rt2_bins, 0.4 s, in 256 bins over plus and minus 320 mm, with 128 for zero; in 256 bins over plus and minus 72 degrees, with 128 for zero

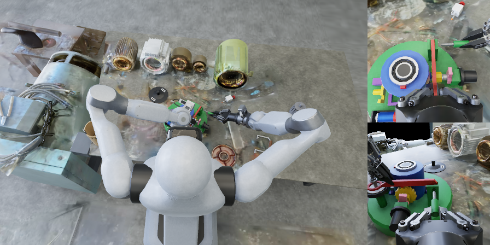R 513 -166 107, 41 76 -50, 87 -49 -3, 16. L 458 -46 126, 43 -23 -87, -49 -87 -1, 8. Camera -170 2 1291, 46 0 -89, 2 -100 1

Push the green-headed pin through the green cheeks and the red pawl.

0 128 128 128 128 128 128 255 129 128 128 128 130 127 255
